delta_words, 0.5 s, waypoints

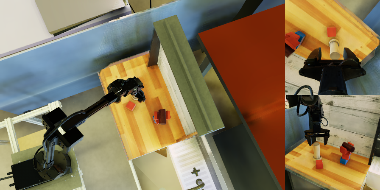R -39 954 207, 0 100 3, -82 -1 57, 55. Camera 1069, -1 98 21, 100 1 0

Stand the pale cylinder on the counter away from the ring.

R right 7 up 4 away 23 tipnear 1 open 1
